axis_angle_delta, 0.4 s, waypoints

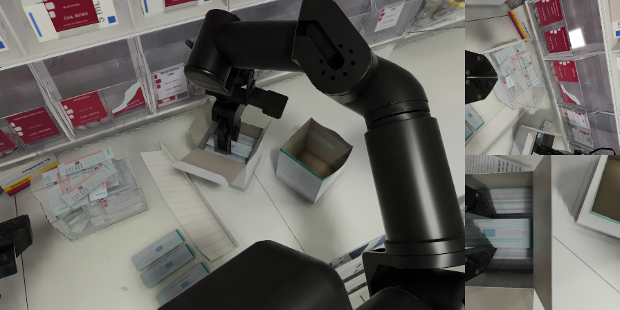R 524 -258 99, 0 0 -100, -59 81 0, 36. L 380 175 336, 68 -41 -61, -51 -86 0, 0. Camera 41 37 796, 51 -33 -79, -52 -85 1

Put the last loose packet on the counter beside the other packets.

right position: 0.0 0.0 0.6; rotation: -0.88 0.27 -0.40 0.3; gripper: 2.6
left position: 0.1 0.1 0.0; rotation: 0.18 -0.46 0.87 0.2
